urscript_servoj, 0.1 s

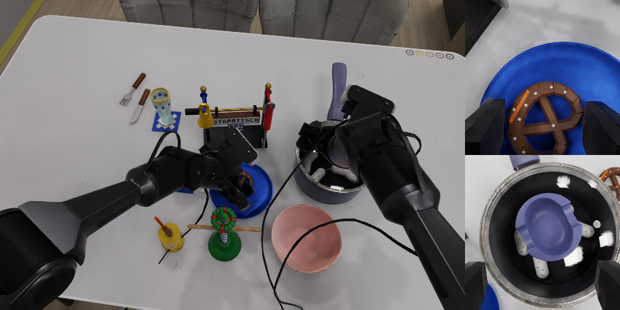R joints 20 107 -90 -15 54 48, 452 -178 158, 45 -6 -89, -33 -94 -10, 78. L joints -30 126 -87 -20 26 34, 439 -4 25, 37 -38 -85, -75 -66 -3, 53. Camera 116 -37 698, 49 7 -87, 14 -99 0
servoj([0.3491, 1.8746, -1.5780, -0.2697, 0.9353, 0.8301]) # right
rq_move(9) # right
servoj([-0.5157, 2.1916, -1.5165, -0.3424, 0.4481, 0.5894]) # left
rq_move(86) # left

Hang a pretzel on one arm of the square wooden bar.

servoj([0.3558, 1.8914, -1.6221, -0.3886, 0.9464, 0.8108]) # right
rq_move(8) # right
rq_move(214) # left
